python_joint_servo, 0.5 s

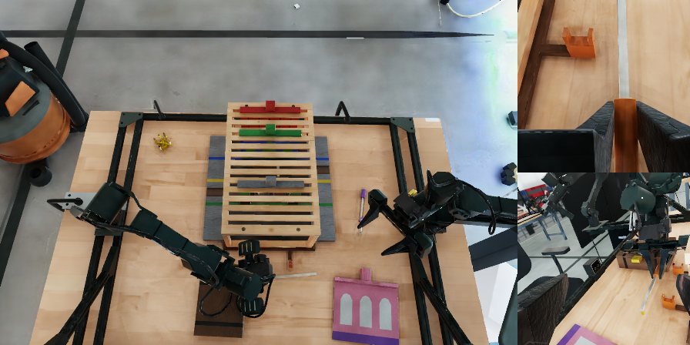R joints -4 3 10 -15 -38 13, -89 -256 216, -54 84 -10, 82 49 -29, 80. L joints -24 121 71 -5 -19 -24, -160 -8 35, 6 -64 -77, -100 -8 -1, 14. Camera -297 12 1047, 41 1 -91, 2 -100 0
right.servo_j([-0.073, 0.056, 0.171, -0.261, -0.662, 0.220])
right.gripper.move(0.080)
left.servo_j([-0.419, 2.106, 1.236, -0.080, -0.337, -0.417])
left.gripper.move(0.014)

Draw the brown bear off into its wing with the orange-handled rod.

left.servo_j([-0.444, 2.121, 1.279, -0.123, -0.364, -0.468])
left.gripper.move(0.000)
